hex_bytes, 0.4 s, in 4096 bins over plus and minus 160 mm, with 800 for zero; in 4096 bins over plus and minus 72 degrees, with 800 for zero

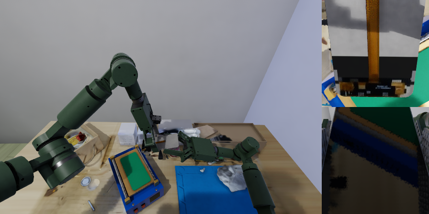R 14 463 384, -97 -26 -1, 1 0 -100, 72. L -22 459 384, 25 97 0, 0 0 -100, 83. Base. Camera 696, 0 59 81, 100 1 0

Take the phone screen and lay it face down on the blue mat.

7A786D5927F97FE7FD36879884B6B67FE7FE8020128027FE802
